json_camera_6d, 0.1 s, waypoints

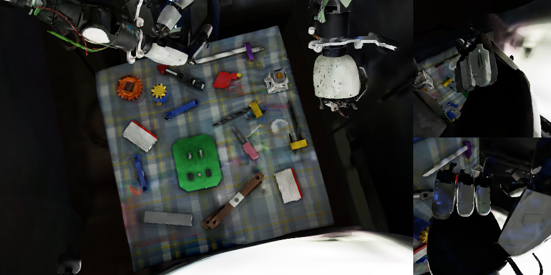R -21 -276 1025, 87 -48 -14, -44 -61 -66, 62, tips 37 119 73, 39 31 81, 22 77 8, 37 76 -6, 51 75 -20. L 305 -120 1015, 0 12 99, 4 99 -12, 62, tips 44 -113 70, 41 -25 73, 27 -70 9, 41 -69 -5, 55 -66 -17. Camera 1104, 0 -20 -98
{"right": {"position": [-0.021, -0.276, 1.025], "rotation": [-0.226, -0.635, 0.738, -0.443, -0.608, -0.659], "gripper": 0.062, "thumb": [0.037, 0.119, 0.073], "index": [0.039, 0.031, 0.081], "middle": [0.022, 0.077, 0.008], "ring": [0.037, 0.076, -0.006], "little": [0.051, 0.075, -0.020]}, "left": {"position": [0.305, -0.120, 1.015], "rotation": [0.999, -0.042, 0.006, 0.043, 0.992, -0.116], "gripper": 0.062, "thumb": [0.044, -0.113, 0.070], "index": [0.041, -0.025, 0.073], "middle": [0.027, -0.070, 0.009], "ring": [0.041, -0.069, -0.005], "little": [0.055, -0.066, -0.017]}}

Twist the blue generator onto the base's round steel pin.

{"right": {"position": [-0.036, -0.286, 1.057], "rotation": [-0.379, -0.459, 0.804, -0.464, -0.657, -0.594], "gripper": 0.060, "thumb": [0.037, 0.120, 0.073], "index": [0.039, 0.030, 0.081], "middle": [0.022, 0.077, 0.008], "ring": [0.037, 0.076, -0.006], "little": [0.051, 0.075, -0.020]}, "left": {"position": [0.306, -0.120, 1.014], "rotation": [0.999, -0.042, 0.005, 0.043, 0.993, -0.112], "gripper": 0.059, "thumb": [0.044, -0.114, 0.070], "index": [0.041, -0.025, 0.073], "middle": [0.027, -0.070, 0.009], "ring": [0.041, -0.069, -0.005], "little": [0.055, -0.066, -0.017]}}
